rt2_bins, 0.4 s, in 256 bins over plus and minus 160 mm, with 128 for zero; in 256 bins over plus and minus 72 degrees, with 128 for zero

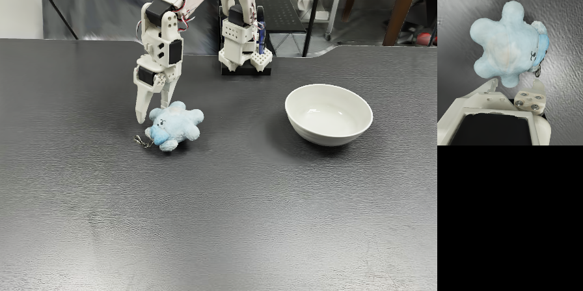R 180 -161 35, 8 -8 -99, 79 -61 12, 44. Camera 674 -71 416, -73 2 -68, 1 100 2

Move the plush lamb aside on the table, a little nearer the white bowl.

0 134 123 125 129 129 128 255
